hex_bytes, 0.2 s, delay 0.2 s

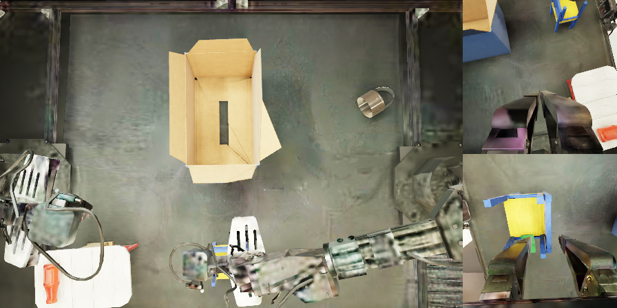R 11 745 -124, -13 99 -1, -5 1 100, 39. L -245 589 -31, 47 88 -8, -18 1 -98, 0. Camera 848, -1 99 10, 100 1 0

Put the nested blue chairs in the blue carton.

8007FE7FB80980F7FFFFF800800800800800800FFF
